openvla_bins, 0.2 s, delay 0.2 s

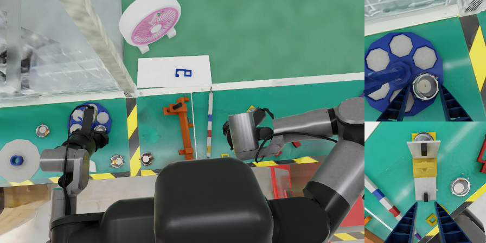R 192 56 1079, 11 3 99, 77 63 -11, 30. L -309 38 1132, 6 -29 95, 99 11 -2, 50. Camera 1147, 0 -17 -99

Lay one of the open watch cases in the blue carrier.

128 128 128 128 128 128 76 127 132 127 128 128 128 125
